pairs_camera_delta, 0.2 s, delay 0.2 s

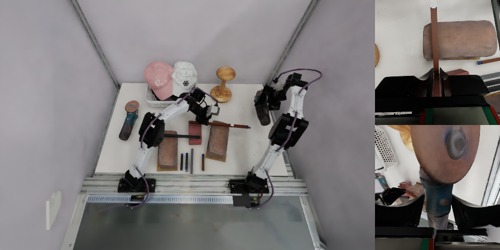R 434 -112 977, -33 6 94, 89 34 29, 70. L 121 -15 1015, 72 48 50, -21 83 -51, 14. Camera 964, -1 -51 -86

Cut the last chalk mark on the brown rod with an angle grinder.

R: position x=-2 y=-3 z=-6 rotation rx=+0.8 ry=-0.4 rz=-0.4 grip=-41 | L: position x=+0 y=+3 z=+7 rotation rx=+0.3 ry=-0.5 rz=+0.5 grip=-14
